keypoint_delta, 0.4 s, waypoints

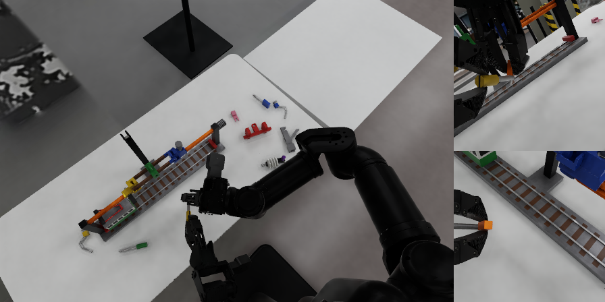R -128 960 222, -42 88 20, 89 45 -9, 12. L -123 934 145, -38 45 81, -33 75 -58, 15. Camera 1053, 0 92 39, 100 0 0

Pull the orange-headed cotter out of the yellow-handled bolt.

R502497503511505499491494501 L500500500506487509496511492
